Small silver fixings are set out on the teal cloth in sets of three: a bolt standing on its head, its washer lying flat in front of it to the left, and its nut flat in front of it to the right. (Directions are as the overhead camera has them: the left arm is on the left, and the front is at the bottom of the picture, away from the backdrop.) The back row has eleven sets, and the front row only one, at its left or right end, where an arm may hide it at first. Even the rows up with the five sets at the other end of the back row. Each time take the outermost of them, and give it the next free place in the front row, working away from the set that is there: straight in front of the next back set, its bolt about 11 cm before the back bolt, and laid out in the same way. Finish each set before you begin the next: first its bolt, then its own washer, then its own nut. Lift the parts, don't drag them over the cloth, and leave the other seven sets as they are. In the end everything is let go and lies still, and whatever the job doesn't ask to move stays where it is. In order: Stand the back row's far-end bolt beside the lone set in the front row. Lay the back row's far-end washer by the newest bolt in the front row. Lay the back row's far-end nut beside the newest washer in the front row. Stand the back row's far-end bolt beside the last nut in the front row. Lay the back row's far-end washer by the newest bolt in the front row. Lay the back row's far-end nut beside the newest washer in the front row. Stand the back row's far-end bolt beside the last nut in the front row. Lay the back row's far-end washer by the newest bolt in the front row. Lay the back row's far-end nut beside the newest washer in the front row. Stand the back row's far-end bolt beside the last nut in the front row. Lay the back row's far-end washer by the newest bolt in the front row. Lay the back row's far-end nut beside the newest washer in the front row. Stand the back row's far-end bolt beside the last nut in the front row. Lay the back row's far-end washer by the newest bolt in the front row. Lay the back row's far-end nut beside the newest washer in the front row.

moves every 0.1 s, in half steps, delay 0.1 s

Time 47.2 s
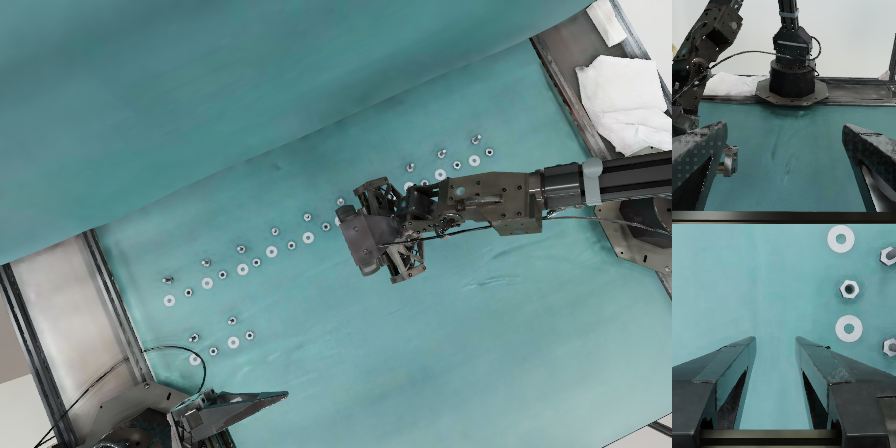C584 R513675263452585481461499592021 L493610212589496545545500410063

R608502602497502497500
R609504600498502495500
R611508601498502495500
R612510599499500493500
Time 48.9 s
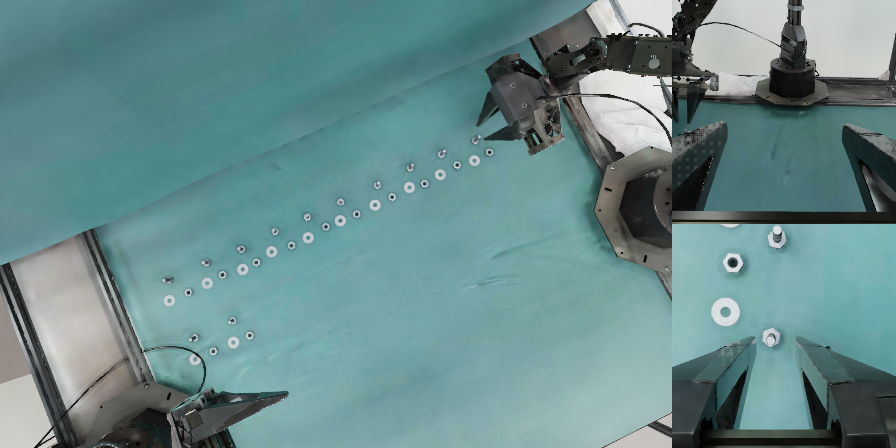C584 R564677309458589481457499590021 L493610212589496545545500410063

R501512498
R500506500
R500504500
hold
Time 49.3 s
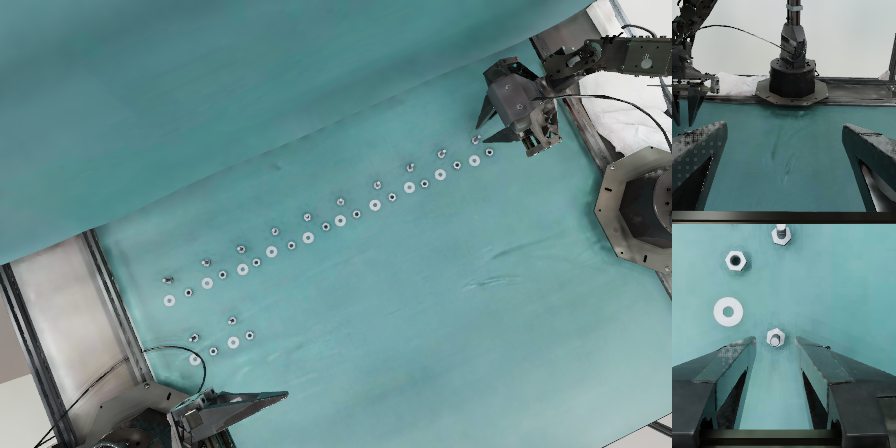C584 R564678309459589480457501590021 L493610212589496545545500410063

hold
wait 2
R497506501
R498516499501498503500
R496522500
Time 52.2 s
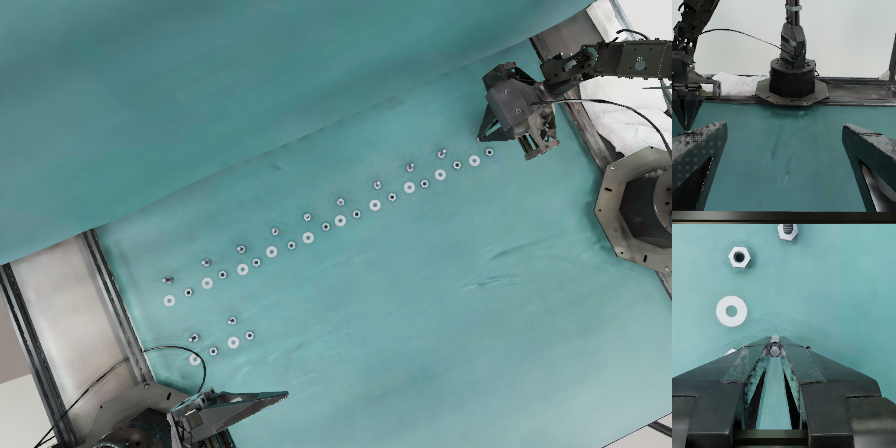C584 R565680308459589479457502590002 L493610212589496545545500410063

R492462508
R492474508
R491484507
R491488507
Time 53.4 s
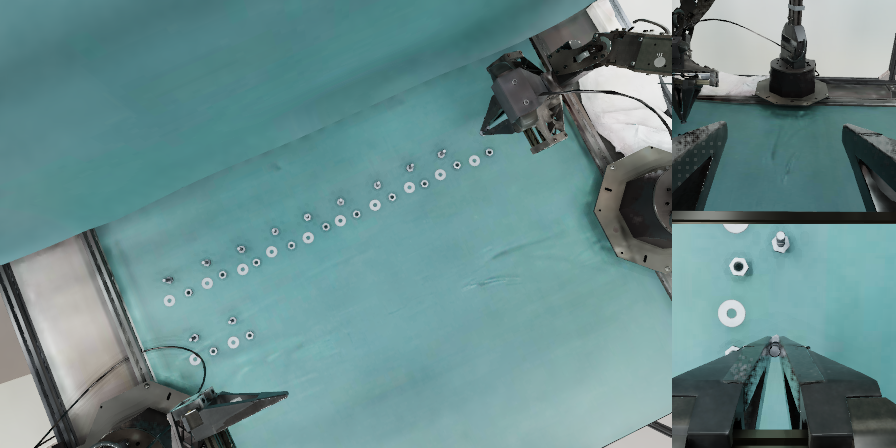C584 R564674309458589480457500590002 L493610212589496545545500410063

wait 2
R493502495
R487500490
R460498467500502500498
R438500447
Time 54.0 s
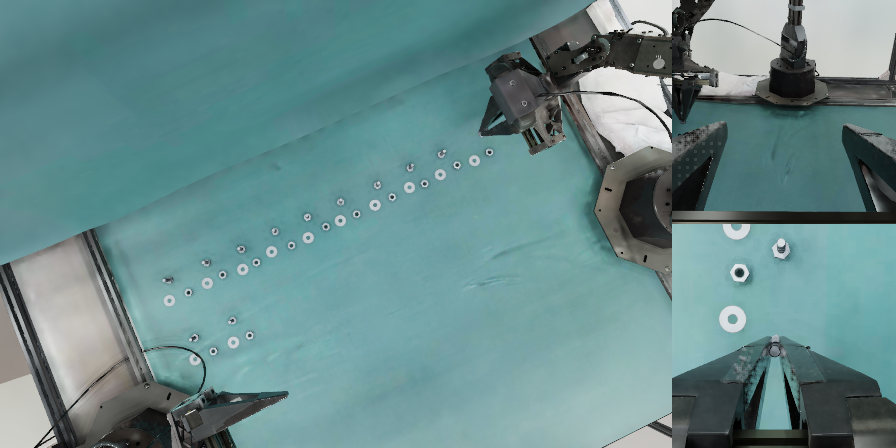C584 R562673308458588480458500591002 L493610212589496545545500410063

R408500421500502500498
R389500408501504498498
R379498402501504498498
R378494399502502501498
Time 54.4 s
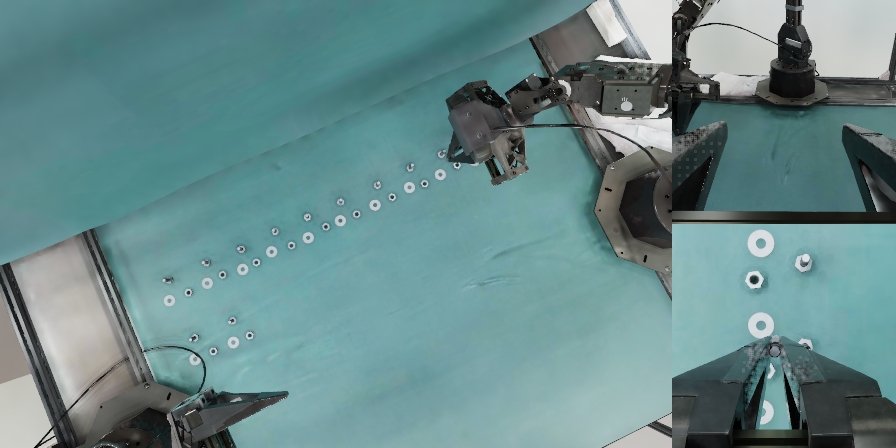C584 R546672295457588481462501592002 L493610212589496545545500410063

R377494401504502502498
R377492403504504502498
R377494403504504502498
R375494402504502502498
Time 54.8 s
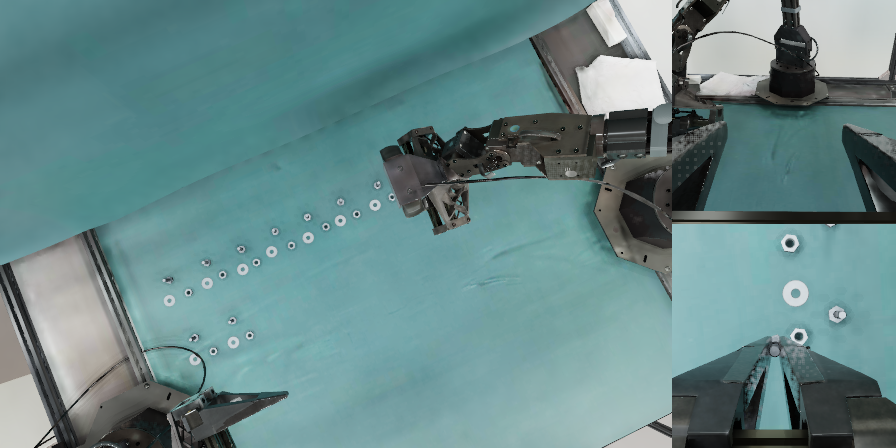C584 R525671277457589483466502594002 L493610212589496545545500410063

R374494399504502502498
R373492401504502502498
R373494401504504502498
R375494402
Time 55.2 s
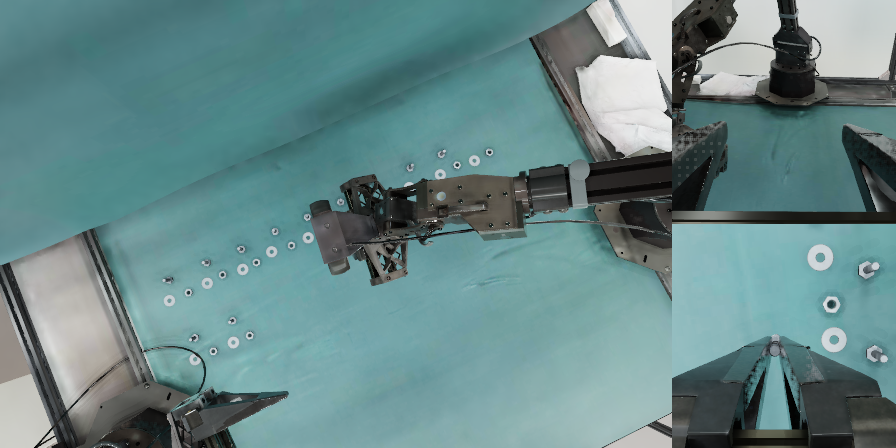C584 R503670259457589485470501596002 L493610212589496545545500410063

R375490402503504503498
R378488405503504503498
R399496421
R422504438503502503498
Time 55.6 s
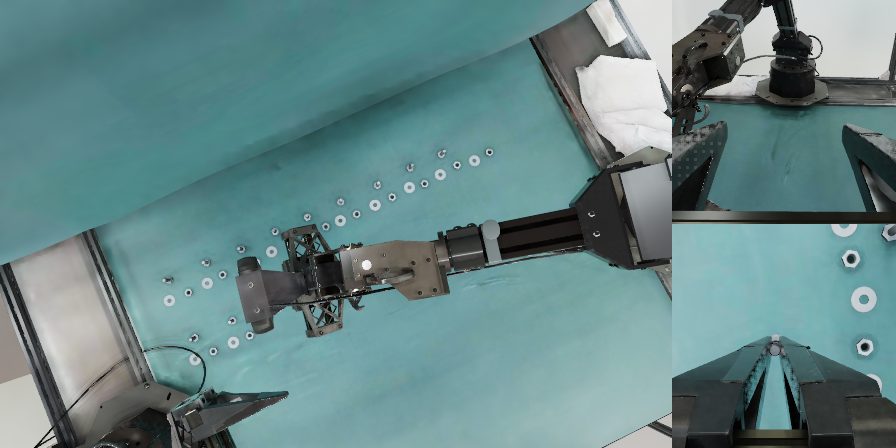C584 R480671240458590488474501597002 L493610212589496545545500410063

R446506463502504505498
R462506477502502505498
R478504490
R486500496
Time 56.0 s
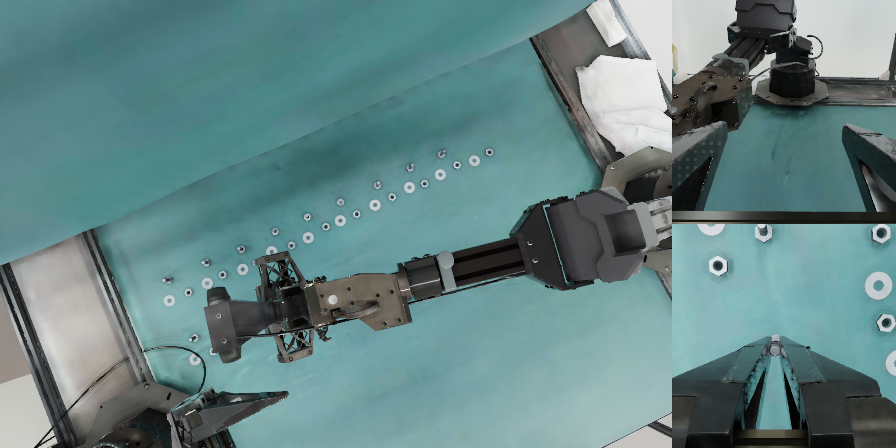C584 R473675235458590489475500597002 L493610212589496545545500410063

R492490499
R492482499499500506498
R492480499499500506498
R492480499499500506498
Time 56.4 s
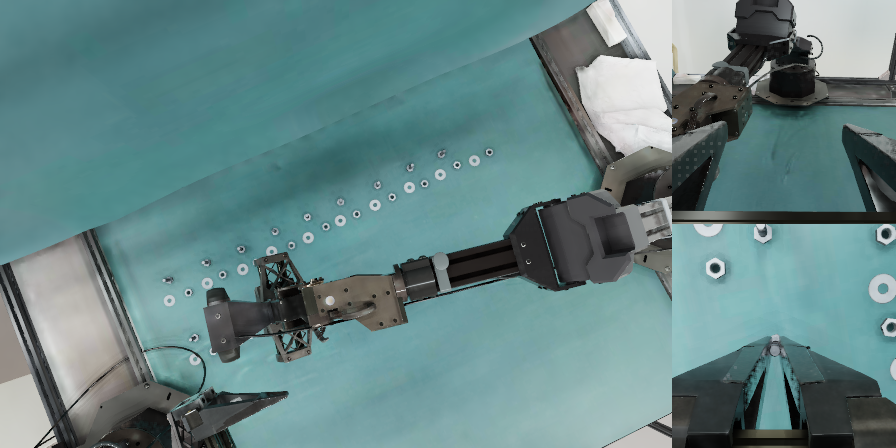C584 R473677235458590490475500597002 L493610212589496545545500410063

R494482499
R493482501
R495494502
R496508500
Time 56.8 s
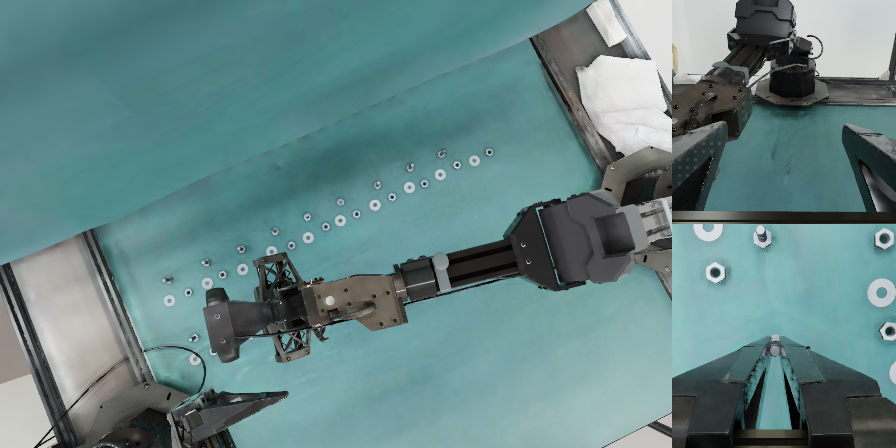C584 R472677235457590490475499597002 L493610212589496545545500410063

R498522499
R498530499
R500534500
R502538501
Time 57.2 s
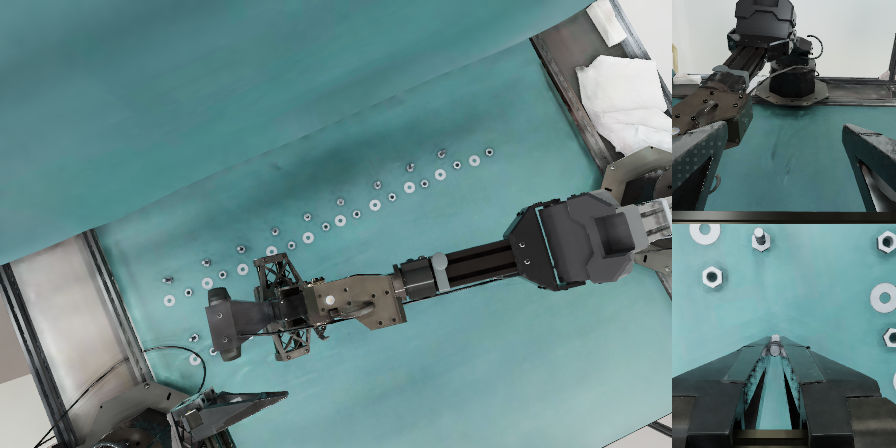C584 R472679235455589489475499597002 L493610212589496545545500410063

R501532503
R502528501
R502518501
R504516502
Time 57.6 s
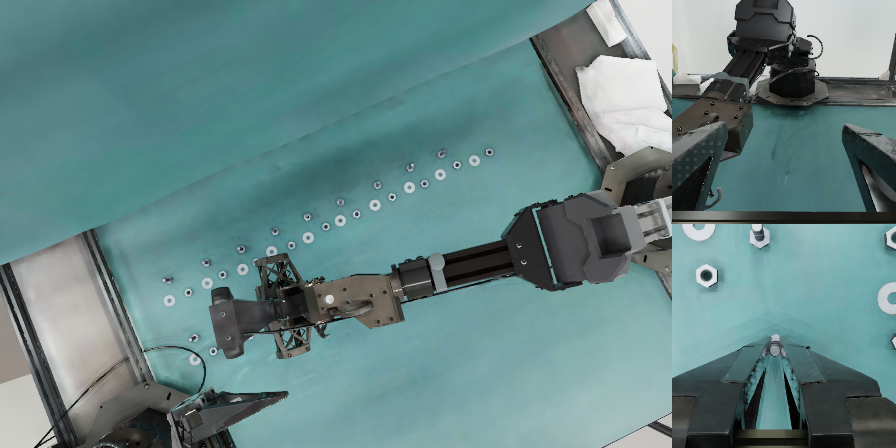C584 R472683235455589489475499597002 L493610212589496545545500410063

R502512501
R502510501
R502510501
R502508501
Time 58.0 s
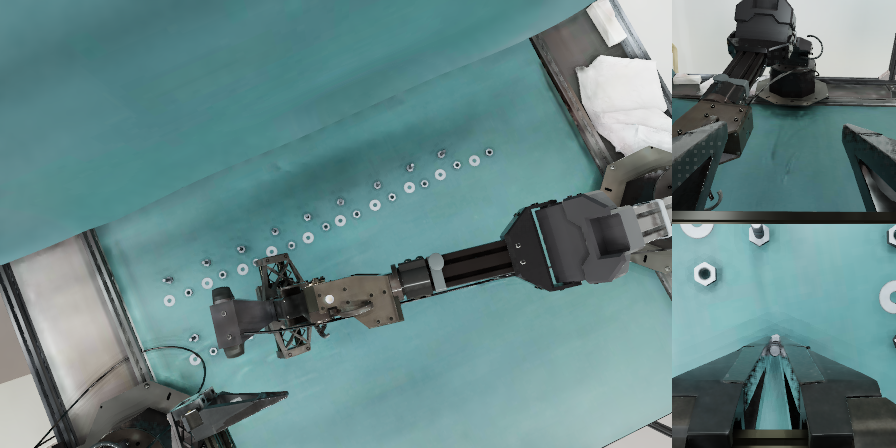C584 R472684235455589489475499597002 L493610212589496545545500410063

R502504501500500500520
R499502502500500500520
R500500500500500500514
hold
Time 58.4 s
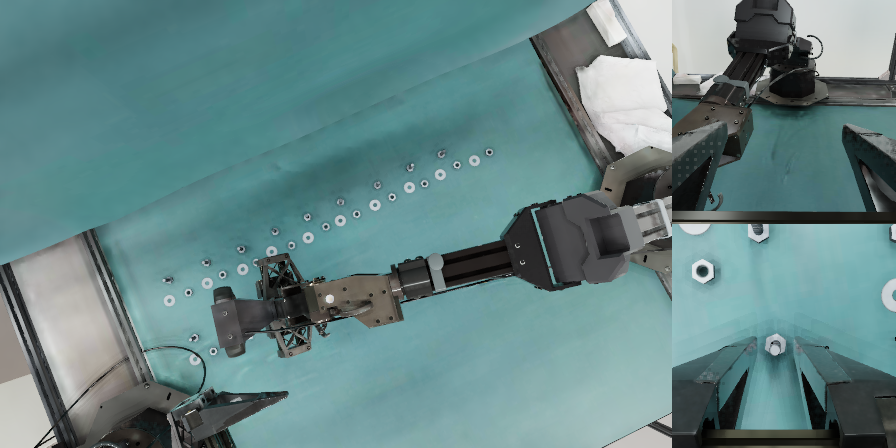C584 R472685235455589489475499597020 L493610212589496545545500410063

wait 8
R500490500
R500482500
R500466500
R498452499
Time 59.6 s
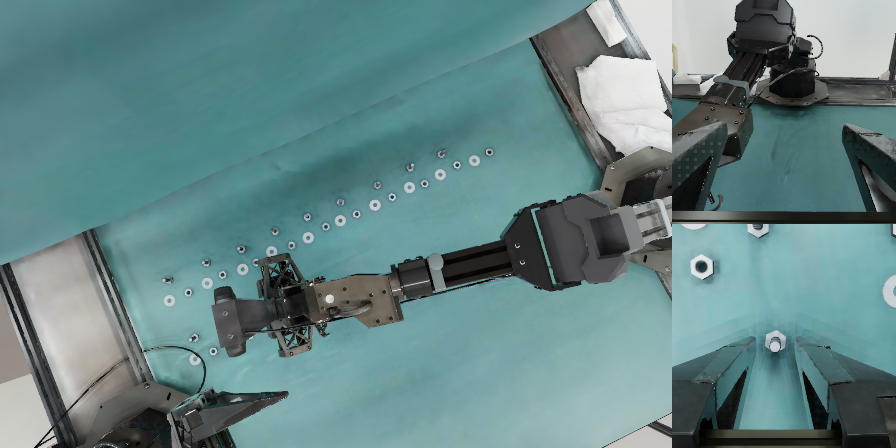C584 R473685235457589490475499597021 L493610212589496545545500410063

R509444508499498502500
R519438517499498502500
R553446543502496496512
R579460565503496493512
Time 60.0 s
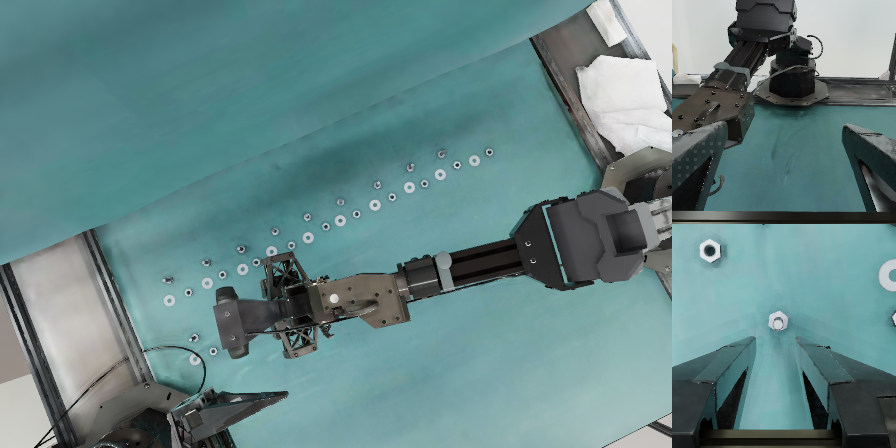C584 R477681236459591490474499597023 L493610212589496545545500410063

R601468590503496488507
R615472602504496486500
R625474604505496485500
R627478599505494485500
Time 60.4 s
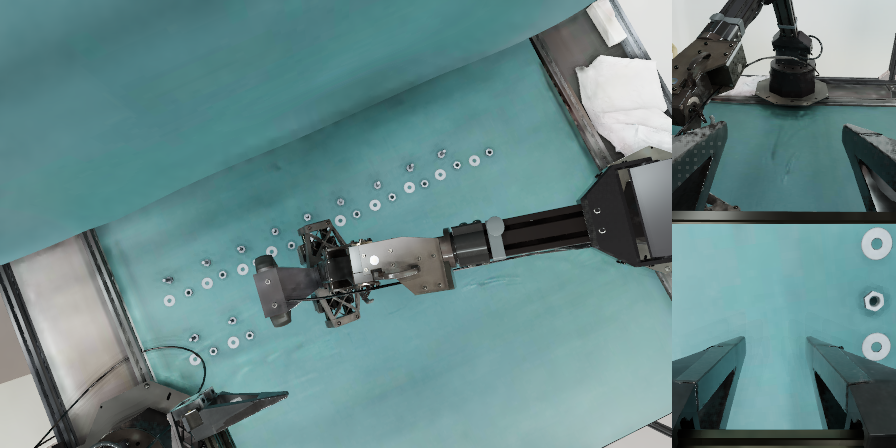C584 R495677249468594491470499595033 L493610212589496545545500410063

R628484597505494485500
R630490598505494483500
R632494599505494483500
R632498597505494483500
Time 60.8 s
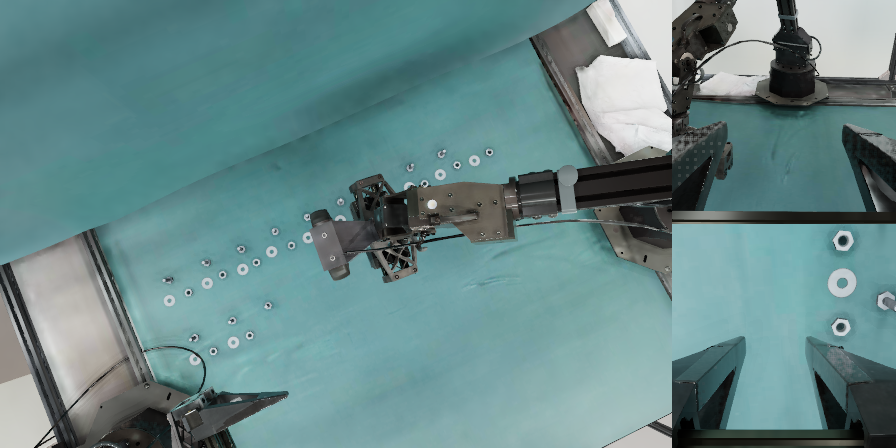C584 R516675266478597493465499594033 L493610212589496545545500410063

R635504596505496483500
R636508594506494481500
R636510594507494479500
R636512594507494479500
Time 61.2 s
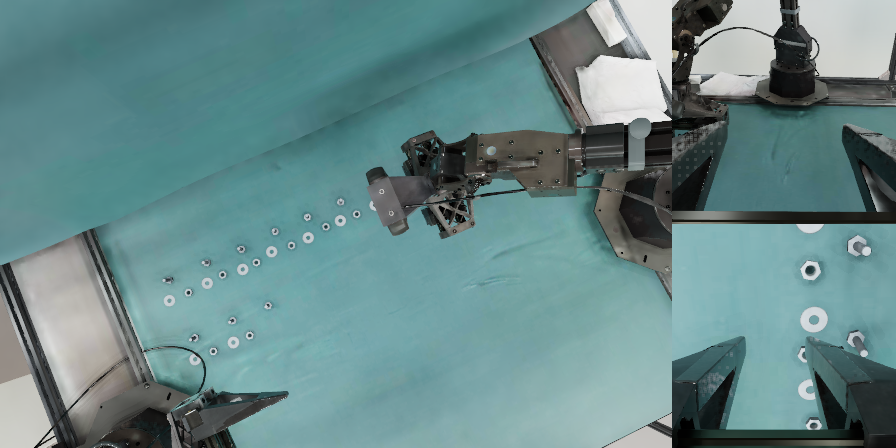C584 R539674283487599496461499592033 L493610212589496545545500410063

R627514584506496481500
R618518575504496482500
R590520554504496486500
R566524538501498487500
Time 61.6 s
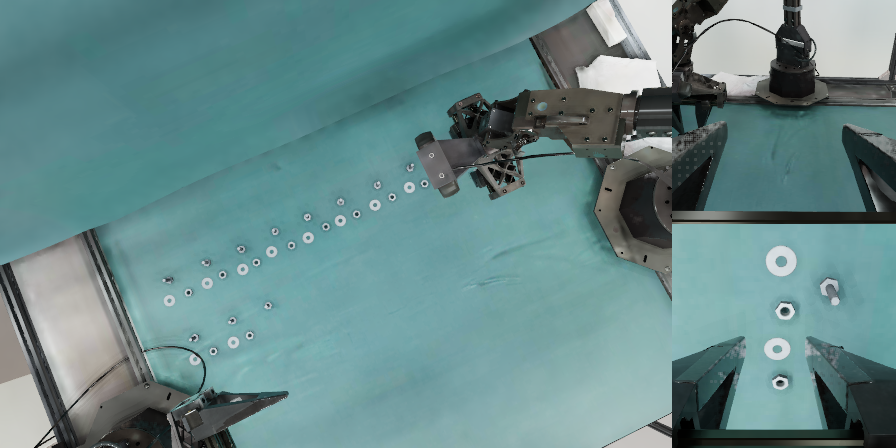C584 R558675297496600500458499591033 L493610212589496545545500410063

R540522518500498491500
R525520509501498494500
R517516501
R513514499
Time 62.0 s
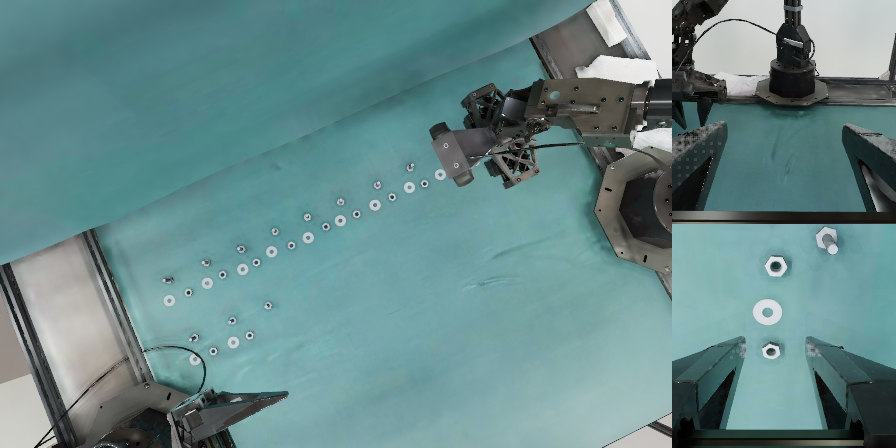C584 R563677301499600501457498590033 L493610212589496545545500410063

R513512499
R513514499498500495500
R513512499
R513512499
R512510498
R507508499
